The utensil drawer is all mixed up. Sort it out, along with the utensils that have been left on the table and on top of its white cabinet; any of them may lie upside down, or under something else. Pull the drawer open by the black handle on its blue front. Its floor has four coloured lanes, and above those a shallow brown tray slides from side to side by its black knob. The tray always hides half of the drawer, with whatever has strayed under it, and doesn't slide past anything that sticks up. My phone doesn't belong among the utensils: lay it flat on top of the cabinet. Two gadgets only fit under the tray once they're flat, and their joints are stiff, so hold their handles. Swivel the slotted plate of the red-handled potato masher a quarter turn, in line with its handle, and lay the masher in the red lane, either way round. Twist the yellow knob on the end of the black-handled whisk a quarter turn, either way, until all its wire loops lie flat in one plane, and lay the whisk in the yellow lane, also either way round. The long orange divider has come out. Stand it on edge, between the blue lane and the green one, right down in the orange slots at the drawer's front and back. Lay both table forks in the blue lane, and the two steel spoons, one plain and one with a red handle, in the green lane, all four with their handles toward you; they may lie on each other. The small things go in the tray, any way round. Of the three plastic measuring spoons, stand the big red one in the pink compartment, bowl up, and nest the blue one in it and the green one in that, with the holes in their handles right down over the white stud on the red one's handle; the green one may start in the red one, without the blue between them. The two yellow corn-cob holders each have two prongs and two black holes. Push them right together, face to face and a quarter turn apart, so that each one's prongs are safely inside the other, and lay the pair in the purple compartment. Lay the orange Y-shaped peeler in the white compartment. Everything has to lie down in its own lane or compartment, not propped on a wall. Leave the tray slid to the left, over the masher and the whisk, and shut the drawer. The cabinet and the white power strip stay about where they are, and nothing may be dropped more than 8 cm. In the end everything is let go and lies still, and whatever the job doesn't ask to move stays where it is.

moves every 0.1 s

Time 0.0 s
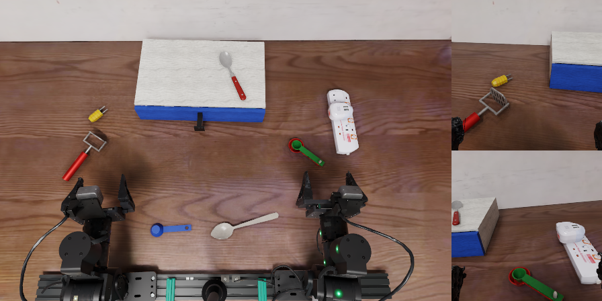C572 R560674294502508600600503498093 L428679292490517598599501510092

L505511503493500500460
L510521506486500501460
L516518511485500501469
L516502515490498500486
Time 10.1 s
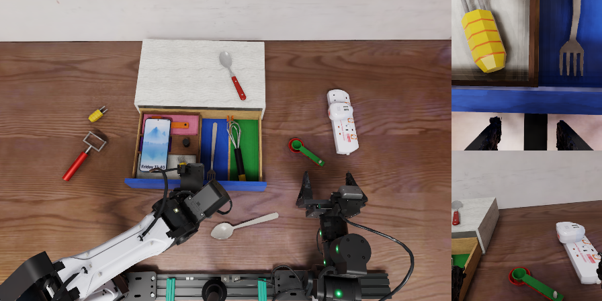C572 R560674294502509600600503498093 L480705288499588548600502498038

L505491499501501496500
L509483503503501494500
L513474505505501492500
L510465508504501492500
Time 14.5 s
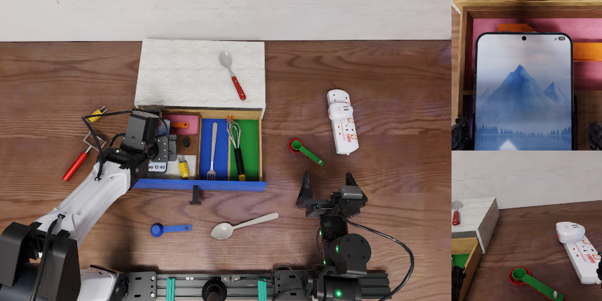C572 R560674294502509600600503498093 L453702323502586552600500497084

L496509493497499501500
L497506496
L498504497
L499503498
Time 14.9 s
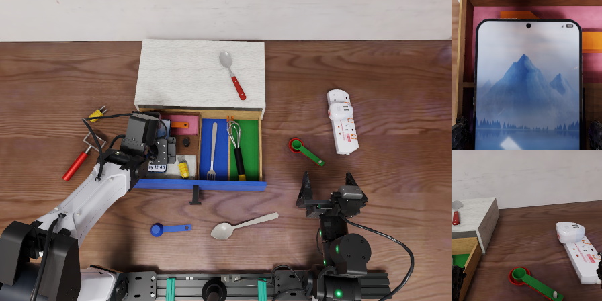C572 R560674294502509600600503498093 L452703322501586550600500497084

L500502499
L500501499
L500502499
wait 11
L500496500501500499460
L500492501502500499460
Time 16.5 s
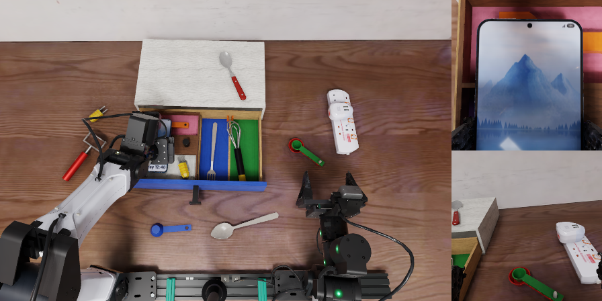C572 R560674294502509600600503498093 L452703322502586550600500497075

L500489504503500499460
L501486507504500499460
L502475512504501499460
L503463518505501499490
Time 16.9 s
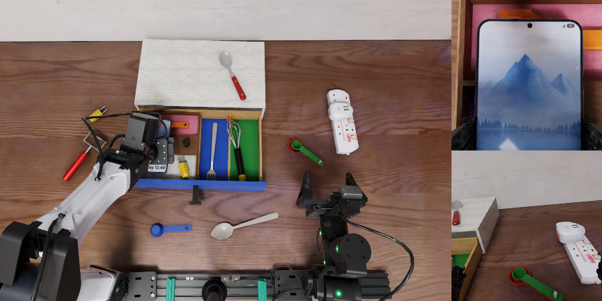C572 R560674294502509600600503498093 L452703321501588548600500497075

L505456532505504499490
L507452547506506499490
L510451568509510498490
L513453580512512498490
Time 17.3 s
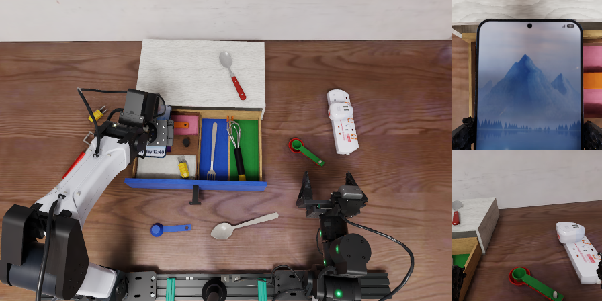C572 R560674294502509600600503498093 L452697331501591542600501495075

L515454589515514498490
L519445612523516497490
L523434622529518495490
L521428603526517497490
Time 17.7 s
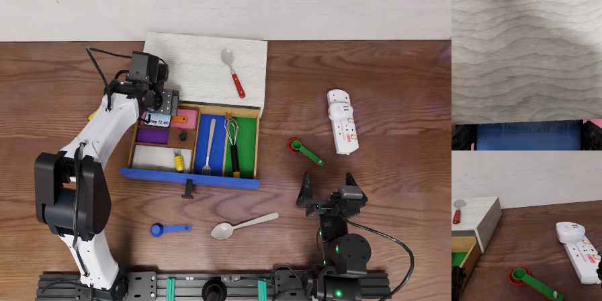C572 R560674294502509600600503498093 L455700354506591540599499486075

L517428589524515498490
L519427597529515497490
L519433578525512496490
L518440571524511496490
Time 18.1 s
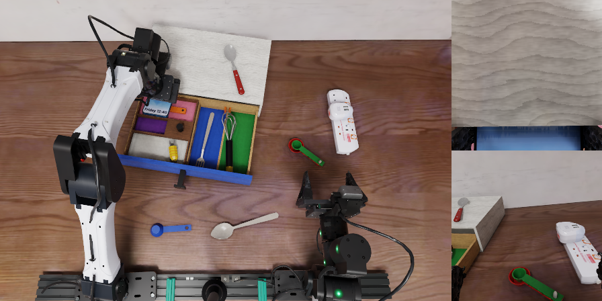C572 R560674294502509600600503498093 L455700360505596526598499482075

L517443567526511495490
L516446563528511494490
L517446563531511494490
L517446563533511493490
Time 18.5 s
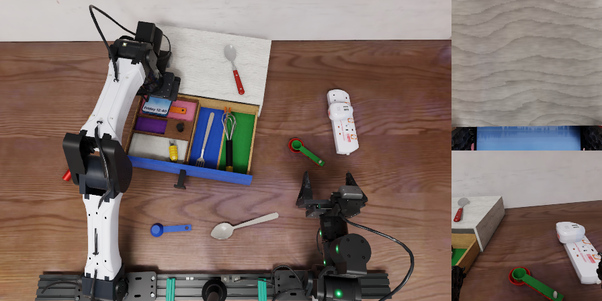C572 R560674294502509600600503498093 L455700360504598519598499482075

L517446564533511493490
L517446563533511493490
L517446564533511493490
L517446563533511493490
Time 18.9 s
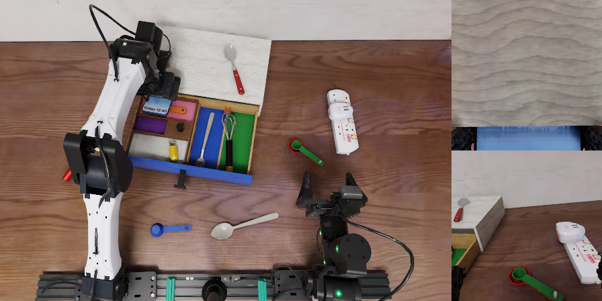C572 R560674294502509600600503498093 L455700360504598519598499482075

L517446564534511493490
L517446564534511493490
L517446563534511493490
L516450560533511493490
L516455556531511494490
L516463557531511494490
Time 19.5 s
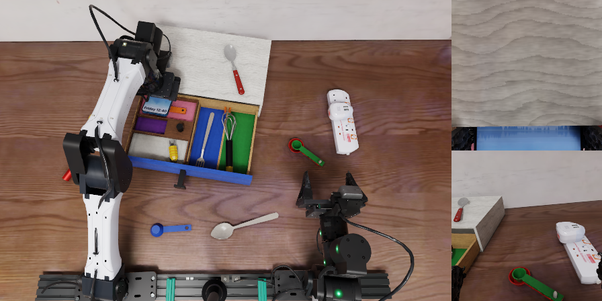C572 R560674294502509600600503498093 L455700360504598519598499482075

L516472558531511494490
L516475560531511494490
L516479561530511494490
L516480562529511494490
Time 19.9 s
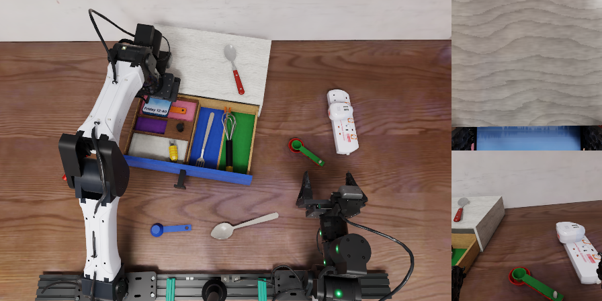C572 R560674294502509600600503498093 L455700360505597523598499482075

L517480563529511494490
L500500500500500500490
hold
L501498506
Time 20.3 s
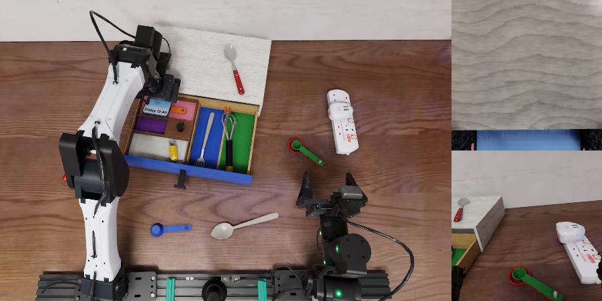C572 R560674294502509600600503498093 L455701360505597522598499482075

L501494507504501499490
L501492507504501499490
L501492507504501499490
L500492501503501499490
L499492495
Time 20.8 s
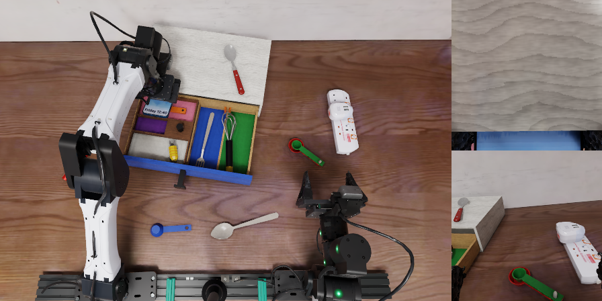C572 R560674294502509600600503498093 L455701360505597522598499482075

L498491489502501500490
L497490482
L496488476
L495486472
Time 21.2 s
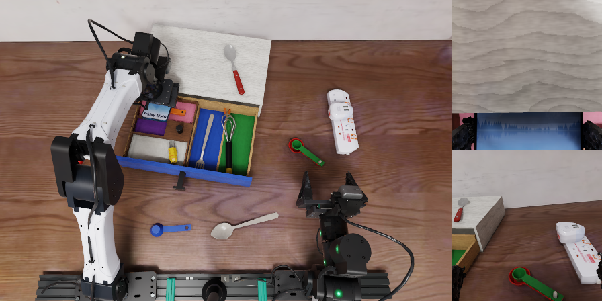C572 R560674294502509600600503498093 L454701357506596526598499482075

L495485471
L494483465
L492481458497501501490
L491479452495502501490
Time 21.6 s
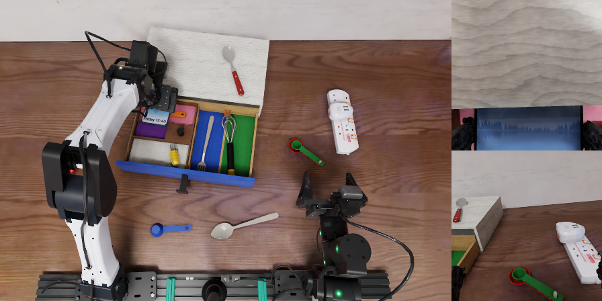C572 R560674294502509600600503498093 L454701353507595530599498483075

L491478451495502501490
L492478455497503501490
L494481472502503500490
L495481476503503500490
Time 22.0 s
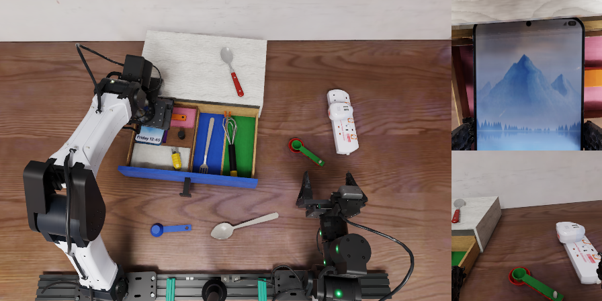C572 R560674294502509600600503498093 L451699338506597523599498483075

L495475481506502500490
L496468485508502499490
L498452496515502498490
L499440503521502497490
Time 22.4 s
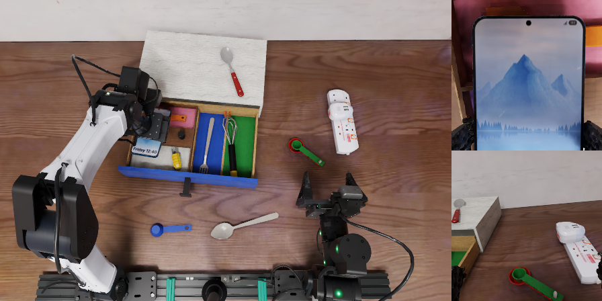C572 R560674294502509600600503498093 L450697331505597523598499483075

L500436509524501497490
L500438510523501496490
L501449509519501497490
L500458508515501498490
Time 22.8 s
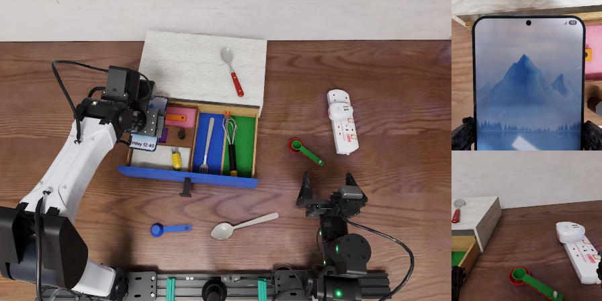C572 R560674294502509600600503498093 L450687332508592538598499482075

L500467506512501498490
L500470506510501499490
L500470505510501499490
L500469506510501499490
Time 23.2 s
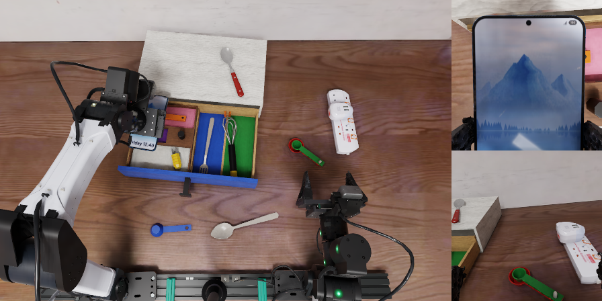C572 R560674294502509600600503498093 L450686332508592539598499482075

L500469505510501499490
L500469506510501499490
L500472505509501499490
L500482504506501499490
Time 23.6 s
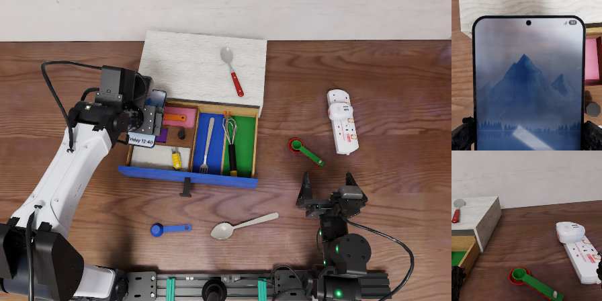C572 R560674294502509600600503498093 L450680333509589545598499482075

L500491504503501500490
L500496503
L501497503
L501497503
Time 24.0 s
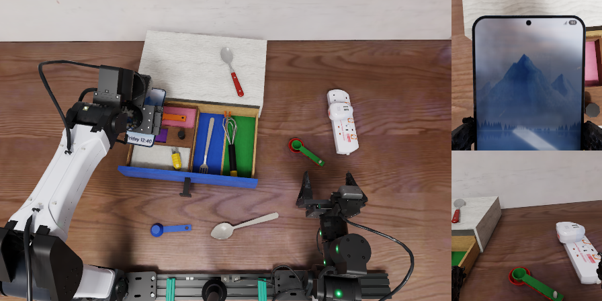C572 R560674294502509600600503498093 L450680333509588546598500481075

L501497503
L501497502
L501499501
L500500500
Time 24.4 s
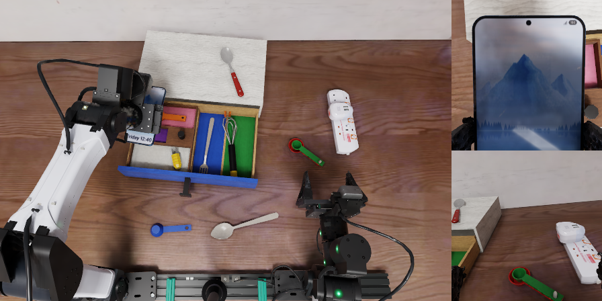C572 R560674294502509600600503498093 L450679334509588547598500481075

hold
hold
R488498501495498506460
R476497503490496512460
R466496504483496517469
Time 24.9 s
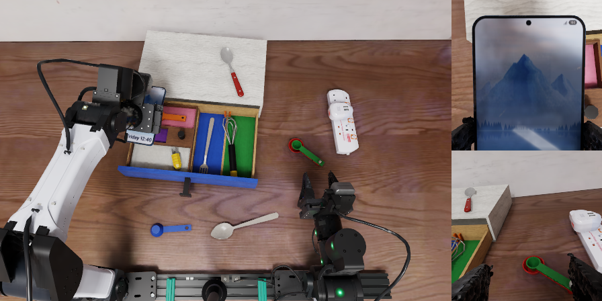C572 R553676295494519598600508504050 L450679334509588547598500481075

R464492504480499519486
R461494504477502519493
R459494505476505518500
R456495507477507514500
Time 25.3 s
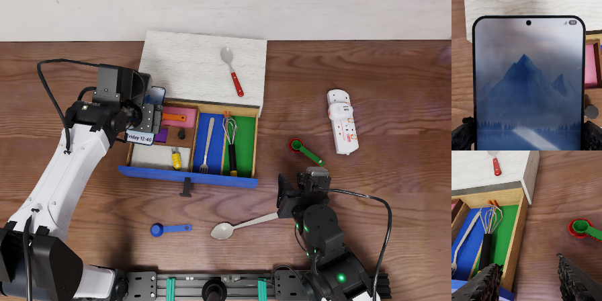C572 R536678294482547586597524507040 L450679334509588547598500481075

R453495508478508512500
R449497508480509508500
R445498507482509506500
R440500505485509502500
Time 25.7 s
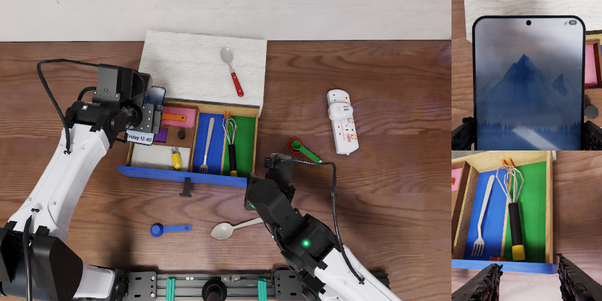C572 R518682295483570569597525498040 L450679334509588547598500481075

R437503503487509499500
R433503501491509497500
R431506499494508495500
R433509494498507493500
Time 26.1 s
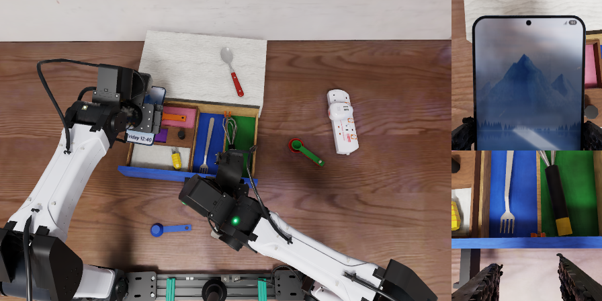C572 R495687292492582557599514493040 L450679334509588547598500481075

R436510491501506492500
R448508490504506492500
R458505491505505493500
R474499495506505495500
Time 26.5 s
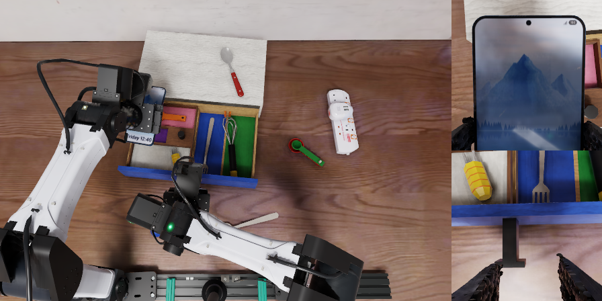C572 R478692287503584554600501492040 L450679334509588547598500481075

R484496499506504497500
R492494502505503499500
R494495504505502500500
R496496503504501499500
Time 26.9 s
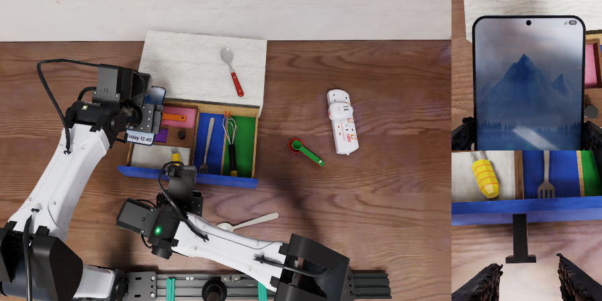C572 R476692286505583556600500490040 L450679334509588547598500481075

R496497503504501499500
R496497503504501499500
R496497502503501499500
R497498502
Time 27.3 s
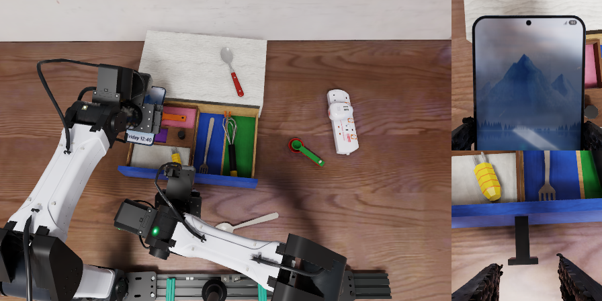C572 R476692286506582557599500490040 L450679334509588547598500481075

R498498502
hold
hold
hold
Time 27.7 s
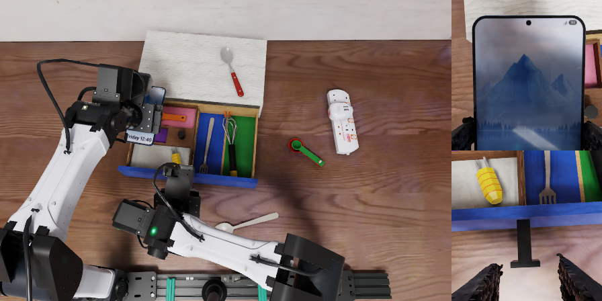C572 R475691287507581558599499489040 L450679334509588547598500481075

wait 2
R505513503499499497500
R510526507497499494500
R510536513498499494500
R511542515497498494500
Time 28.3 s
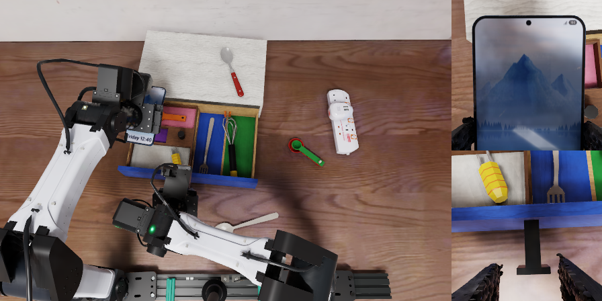C572 R473697289506581559599500490040 L450679334509588547598500481075

R510536517498499496500
R508528515498499498500
R506520510498498499500
R508516506498498499500
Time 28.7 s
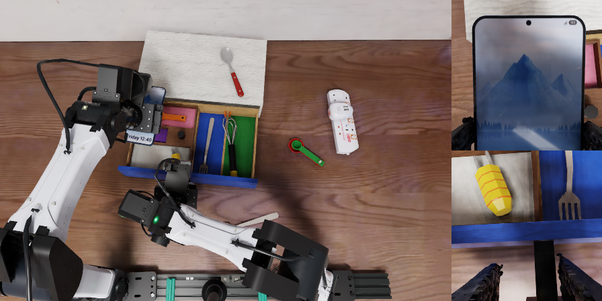C572 R472702294504580560599502490040 L450679334509588547598500481075

R510514502497499497500
R511513500497499497500
R510511500497499497500
R511511500497499497500
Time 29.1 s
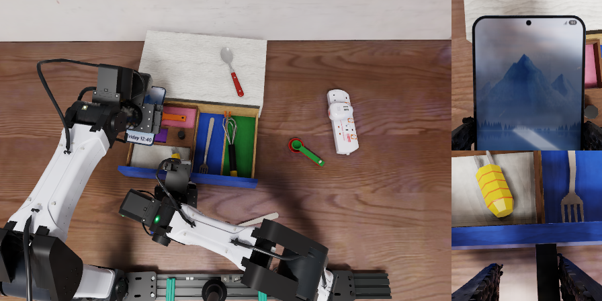C572 R472703294504580560600502491040 L450679334509588547598500481075

R511511500497499497500
R511511500497499497500
R508508500497500498500
R505505498
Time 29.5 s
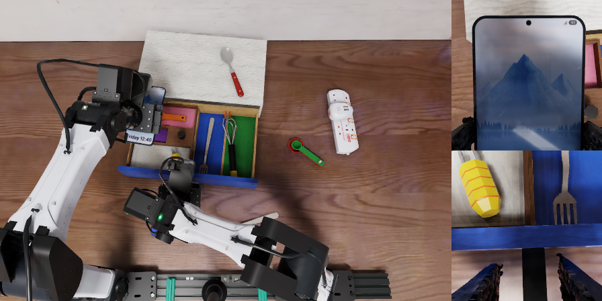C572 R474705295506580559600500491040 L450679334509588547598500481075

R502502498
R501501499
hold
hold
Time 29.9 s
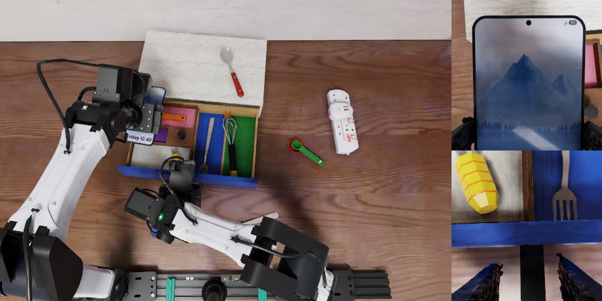C572 R474706294505581558600500491040 L450679334509588547598500481075

hold
R500499500500500500460
R500499500500500500460
R499499501500500501471
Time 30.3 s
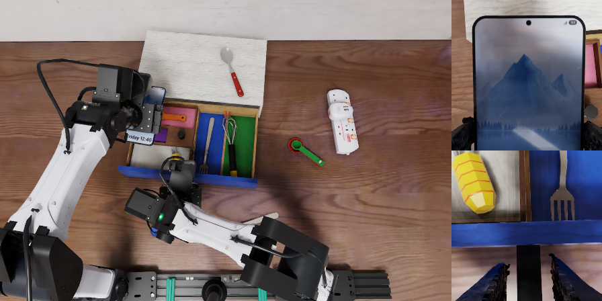C572 R475706294506581558600499491030 L450679334509588547598500481075

R499499500500500501471
R499499500500500501471
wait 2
R501499498
R502499497500499500490
R505499494
R507499491
R509499488500498499490
R512499485500497499490
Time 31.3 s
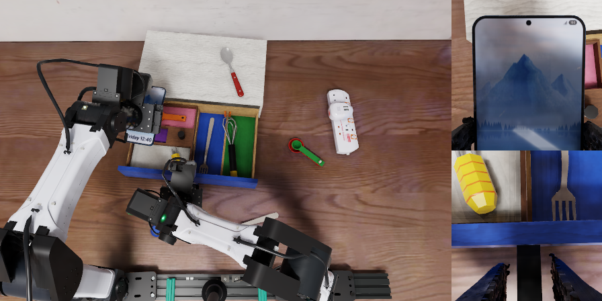C572 R475706294504581559600501492030 L450679334509588547598500481075

R514499484499497499490
R515499481499497498490
R515499480499497498490
R514499478499497498490
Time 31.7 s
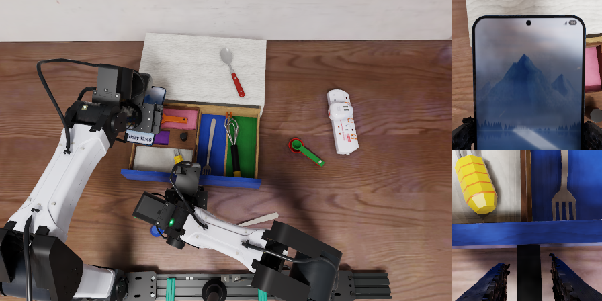C572 R477706293502580560600501494030 L450679334509588547598500481075

R513499477498497498490
R511499477498498498490
R509499478498498499490
R507499479
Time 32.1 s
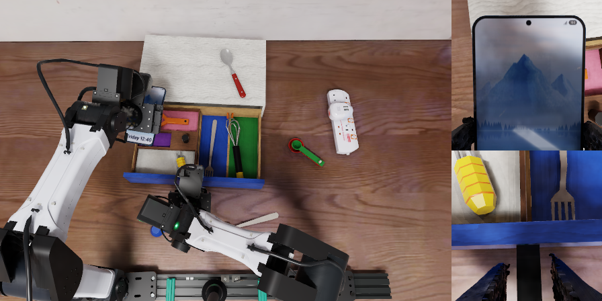C572 R479706292502580560600501496030 L450679334509588547598500481075

R506499479
R505499480
R505499480
R505499480
R504499481
R504499481
R504499480
R504499480
R505499479497498499490
R506499476497498499490
R506499474497498499490
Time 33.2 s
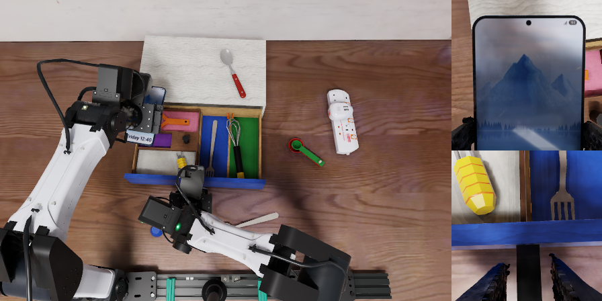C572 R480706291502579561600501496030 L450679334509588547598500481075

R506499473497497499490
R505499472497497499490
R505499471497497499490
R503499472497497500490
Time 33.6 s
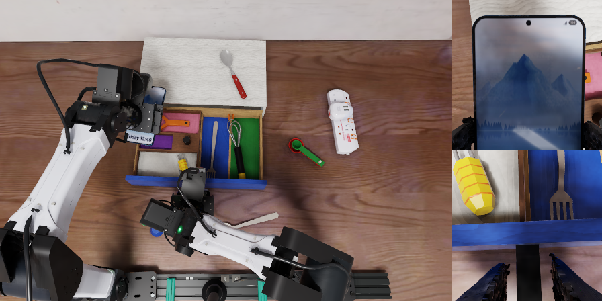C572 R481706290502579561600500496030 L450679334509588547598500481075

R503499473497497500490
R502499474496497500490
R501499475496498500490
R500500475496497500490
R500499475496497500490
R500499475496497500490
R500500475496497500490
R500500475496498500490
R500499475496497500490
R501500478496498500490
R501500481496499500490
R501501484497499500490
R501500488
R501500490498499500490
R500500493
R500500493499499500490
R500500494
R500500494
R501500494
R501500494
R501500494
R501500494
R501500494
R500500494
R500500494
R500499494499499500517 L503502524501497500490
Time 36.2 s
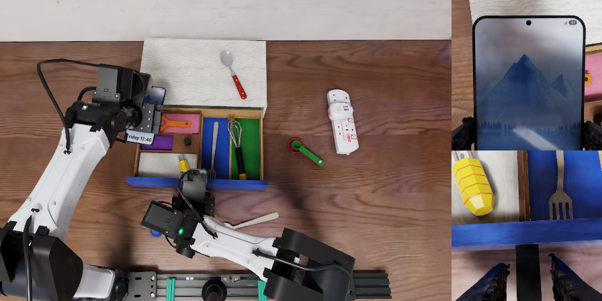C572 R482706290502579562600500496030 L450679334509588547598500481075

R500498494499499500517 L505503547502495499490
R497491495500499503514 L507501568504492499490
R491481501503500507500 L508499576506490498490
R489472504505501509500 L507494576508489498490
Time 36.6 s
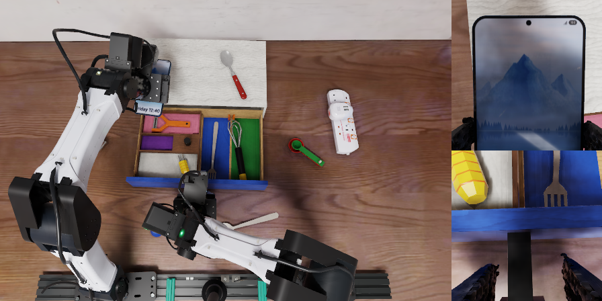C572 R483705288502580560600499498045 L453678358509585552599499485075

R487467505505501509500 L507492572508490498490
R487461505505501508500 L506498558504491499490
R485455506505501507500 L505504548502492500490
R487454506504501505500 L502513524495494501490
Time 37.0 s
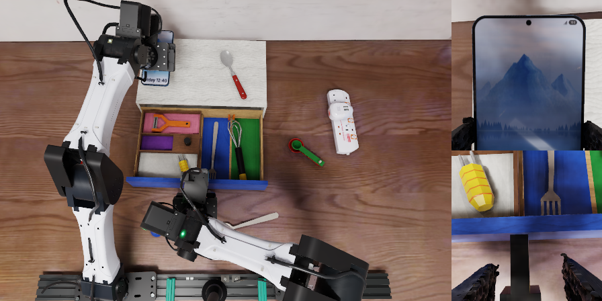C572 R483700287502580560600499498045 L455677376507583556600498491075

R491457505503501503500 L500517507491495502490
R494467504502501502500 L499514495491497502490
R494473504503501502500 L499508494494497502490
R491478505503501504500 L500503495497498502490
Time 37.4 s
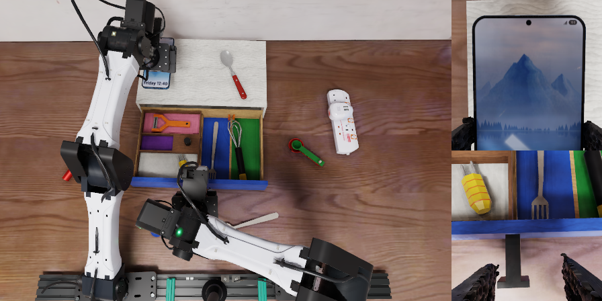C572 R485693287506581558600494498045 L455682375504589545600499494075

R489480506504501505500
R488481506504501506500 L501503501
R489483506504501506500 L501503501
R489483506504501506500 L501504501
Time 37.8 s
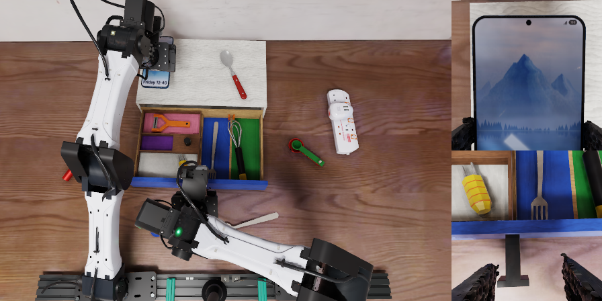C572 R485692287506581558600494498045 L454681375503589546600499494075

R489483506504501506500 L500505500
R491485505504501505500 L499505500
R495490504503501503500 L500503500
R497494503503500502500 L500502499
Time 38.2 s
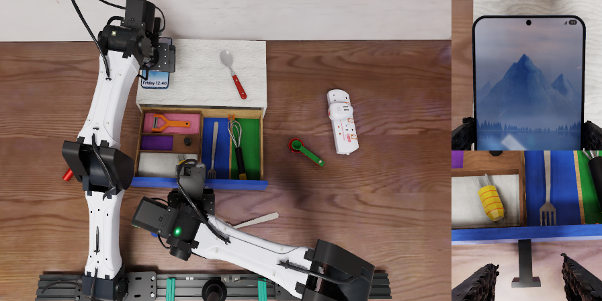C572 R482689288503580559600498497045 L454683375502589545600500496075

R499496502 L501501500
R500498501
hold
R501502500
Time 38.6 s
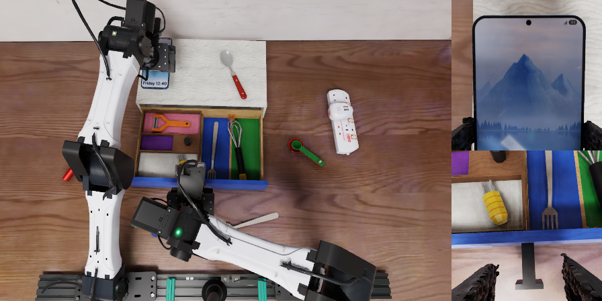C572 R482688288502579561600500497045 L453683375502589545600500496075

R501502500
R501502500
R502502499
R502503499
R502503499
R502503499
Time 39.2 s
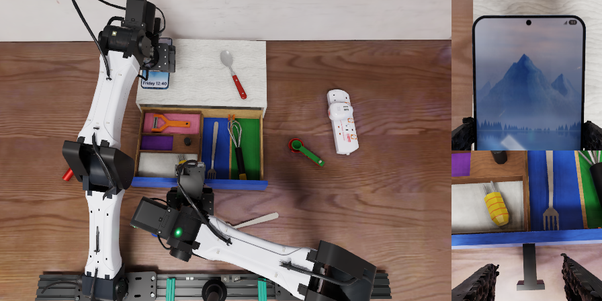C572 R482688288502579561600500497045 L453683375502589545600500496075

R502503499
R502503499
R502502499
R501502500
R501501500
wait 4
L500497494
L499495489499500500490
